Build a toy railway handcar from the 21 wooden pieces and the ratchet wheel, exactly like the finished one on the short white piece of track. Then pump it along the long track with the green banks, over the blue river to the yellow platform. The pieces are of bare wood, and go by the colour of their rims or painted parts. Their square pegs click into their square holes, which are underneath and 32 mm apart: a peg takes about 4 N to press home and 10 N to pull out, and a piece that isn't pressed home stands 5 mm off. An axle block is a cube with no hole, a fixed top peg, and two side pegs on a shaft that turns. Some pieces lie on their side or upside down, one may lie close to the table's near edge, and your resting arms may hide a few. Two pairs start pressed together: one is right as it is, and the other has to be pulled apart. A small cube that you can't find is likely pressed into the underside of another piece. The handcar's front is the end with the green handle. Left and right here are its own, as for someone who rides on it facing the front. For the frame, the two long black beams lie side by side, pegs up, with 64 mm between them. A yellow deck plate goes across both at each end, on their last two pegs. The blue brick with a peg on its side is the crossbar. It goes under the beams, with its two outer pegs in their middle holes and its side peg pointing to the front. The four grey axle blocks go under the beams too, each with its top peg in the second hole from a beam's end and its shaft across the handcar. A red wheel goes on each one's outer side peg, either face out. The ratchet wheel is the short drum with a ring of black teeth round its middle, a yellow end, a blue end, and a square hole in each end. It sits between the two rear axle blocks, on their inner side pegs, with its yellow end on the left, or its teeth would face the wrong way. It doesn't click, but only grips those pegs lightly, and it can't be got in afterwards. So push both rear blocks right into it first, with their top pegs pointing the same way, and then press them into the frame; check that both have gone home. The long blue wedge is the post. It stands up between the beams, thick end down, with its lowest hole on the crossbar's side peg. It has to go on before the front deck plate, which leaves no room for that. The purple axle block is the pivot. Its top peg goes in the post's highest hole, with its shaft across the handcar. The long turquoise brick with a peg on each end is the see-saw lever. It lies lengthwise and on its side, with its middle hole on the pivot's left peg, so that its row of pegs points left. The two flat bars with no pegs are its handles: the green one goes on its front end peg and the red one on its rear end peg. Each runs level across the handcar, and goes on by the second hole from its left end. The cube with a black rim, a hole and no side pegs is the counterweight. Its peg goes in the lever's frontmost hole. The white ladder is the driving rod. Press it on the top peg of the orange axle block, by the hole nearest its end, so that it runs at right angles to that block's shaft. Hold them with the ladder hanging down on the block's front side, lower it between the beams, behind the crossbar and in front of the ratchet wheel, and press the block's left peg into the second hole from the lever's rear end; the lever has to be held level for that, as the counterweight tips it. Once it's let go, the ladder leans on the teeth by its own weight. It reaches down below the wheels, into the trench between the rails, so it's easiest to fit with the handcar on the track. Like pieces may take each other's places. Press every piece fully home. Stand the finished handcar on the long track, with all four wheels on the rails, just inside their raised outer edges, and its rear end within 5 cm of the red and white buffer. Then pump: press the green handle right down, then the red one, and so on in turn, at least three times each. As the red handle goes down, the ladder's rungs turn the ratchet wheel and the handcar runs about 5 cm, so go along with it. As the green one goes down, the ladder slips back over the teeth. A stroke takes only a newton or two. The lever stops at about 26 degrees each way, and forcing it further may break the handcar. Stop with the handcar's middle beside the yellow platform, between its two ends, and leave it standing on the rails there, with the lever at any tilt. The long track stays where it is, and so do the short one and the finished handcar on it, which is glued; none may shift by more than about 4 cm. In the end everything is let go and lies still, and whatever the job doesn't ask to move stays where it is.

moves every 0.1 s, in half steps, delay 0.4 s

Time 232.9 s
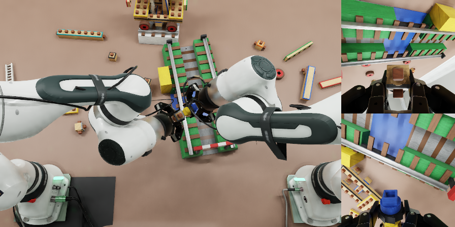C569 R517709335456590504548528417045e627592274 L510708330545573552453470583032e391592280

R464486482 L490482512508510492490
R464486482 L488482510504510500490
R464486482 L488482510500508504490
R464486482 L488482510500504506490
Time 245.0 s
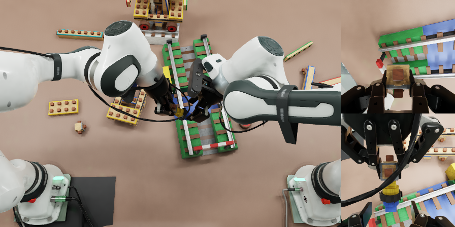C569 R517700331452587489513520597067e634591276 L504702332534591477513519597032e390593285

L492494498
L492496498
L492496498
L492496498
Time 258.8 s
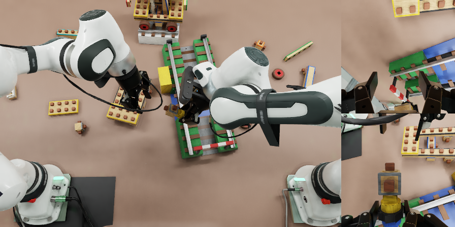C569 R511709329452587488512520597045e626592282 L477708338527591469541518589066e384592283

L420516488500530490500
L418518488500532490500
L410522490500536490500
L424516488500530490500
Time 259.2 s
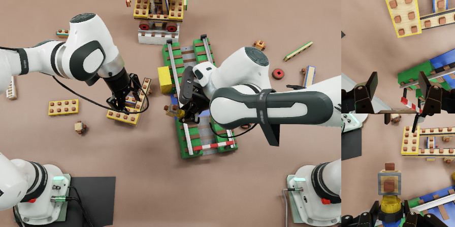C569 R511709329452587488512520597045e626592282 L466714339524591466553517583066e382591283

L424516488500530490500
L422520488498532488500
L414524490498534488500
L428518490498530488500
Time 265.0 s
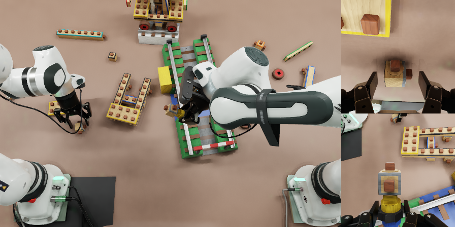C569 R511708329452587488512520597045e626592282 L405755334511586451598499520066e385596305

L502510496
L502510496
L500508498
L500504502
L498500504
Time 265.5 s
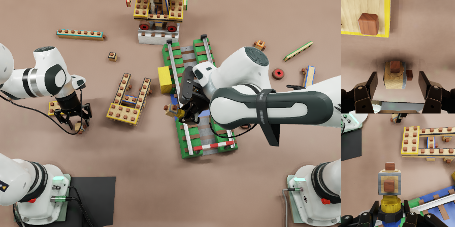C569 R511708329452587488512520597045e626592282 L405756333510586450598500520066e386597305

L500498506
L500496506
L500496506
L502496504
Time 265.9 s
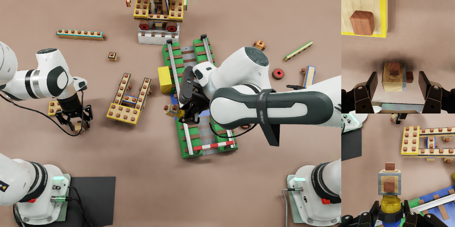C569 R511708329452587488512520597045e626592282 L405758332509586450598500518066e387597306

hold
hold
hold
hold
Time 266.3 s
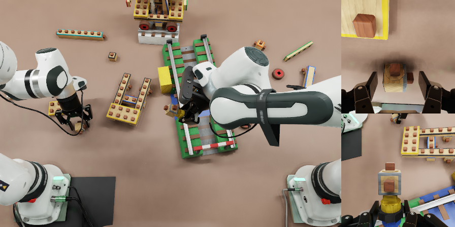C569 R511708329452587488512520597045e626592282 L405758333510586450598500519066e386597307

L500498498500500500460
L500498498500500500460
L500498498500500500460
L500498498500500500460
L500498498500500500460
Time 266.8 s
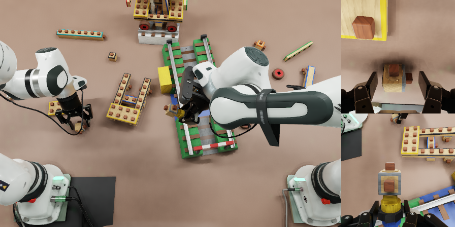C569 R511708329452587488512520597045e626592282 L405758333510586450598500519065e386597307

L500498498500500500460
L500498498500500500460
hold
hold
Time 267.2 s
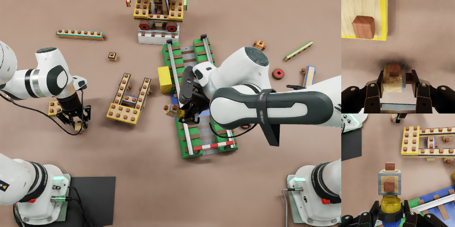C569 R511708329452587488512520597045e626592282 L405758333510586450598500519043e386597307

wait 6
R504502508506486500490 L498470500
R510504516514470500490 L498442502
R516504530522450502490 L510408510502500498490
R520506542526436502490 L518384520504498498490
R526506556530424504490 L538366532508496494490
R526510562532416506490 L552360540510496492490
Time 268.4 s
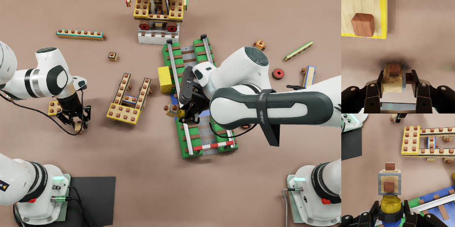C569 R511709329452587488510519598045e626592282 L406757333510586449598499519043e386597305

R526514566534410506490 L564360544512496492490
R524518568534406508490 L574364544510496492490
R520520568534404508490 L590378548512494486490
R520522568532404510490 L606392554512492480490
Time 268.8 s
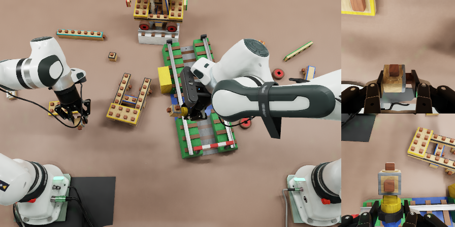C569 R514708333455588485480506598045e627592283 L411742335514585449598495519043e380593294

R518522568530404510490 L624418560514490472490
R520522568528402512490 L634440566516488468490
R520522568526402514490 L640466570518488462490
R520520568526402514490 L642488576522490458490
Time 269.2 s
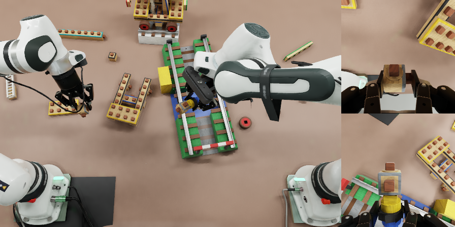C569 R519708341460590481438489578045e626593286 L422722342521587455597487520043e375591282

R520520568524402516490 L640504580522490458490
R518520566524400516490 L640516584522490458490
R516516566520404514490 L642522586522490458490
R508520550514430514490 L600526568516492474490
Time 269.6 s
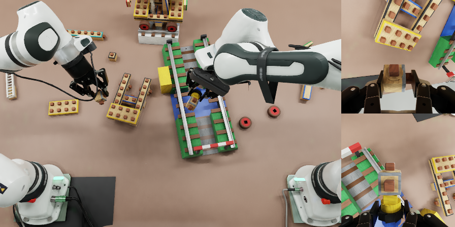C569 R524709349465591477411475537045e623594291 L442710350540584464591467524043e374591280

R508518550512428516490e590544656 L600528570514492474490
R510512552512420522490e643572702 L610522576516490470490
R510502560512408530490e679604733 L630518586520488462490
R502480570510402538490e705632749 L642524590522490464490
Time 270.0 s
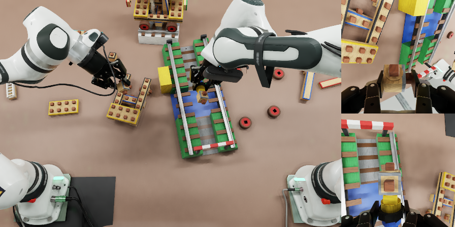C569 R528710357471592473405468493045e621596297 L462708359562574476578442524043e378592285

R488454582510402548490e723664755 L648532592520490466490
R474428592506410556490e725686739 L650536594518490470490
R464414598504422562490e713706715 L652538596516490472490
R460418584498450556490e672688666 L652538594514492476490
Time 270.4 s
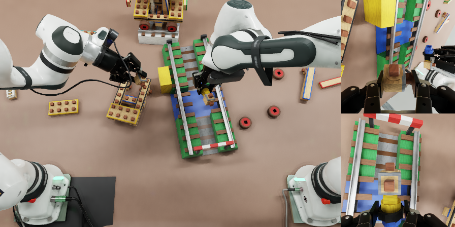C569 R534720357485594471407476471045e625600308 L478707367577562485563426523043e385593293

R460442552490474546490 L654536592512492480490
R460472512486486532490 L632534558508496488490
R464486486490488520490e530584550 L610534524506496494490
R470484480496488512490e514552530 L568534508
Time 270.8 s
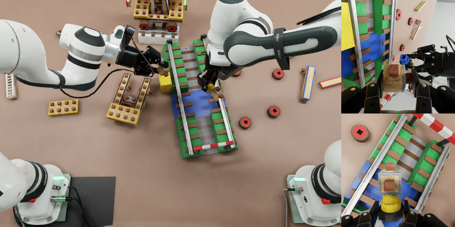C569 R537718365491595472428474435045e643613332 L499707377589546495546413518043e396598303

R474478482498492508490 L536530506
R478482490496496508490 L514528510502496506490
R490492498 L504526516502496506490
L502528516500496506490
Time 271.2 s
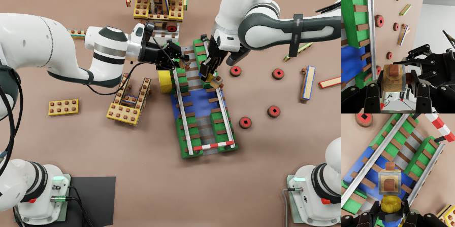C569 R535716371480592467437462432045e656630344 L518707383593538497537409515043e405604312

R500504502 L502528514500496506490
R502504500 L502526510
L506522508
L506514504
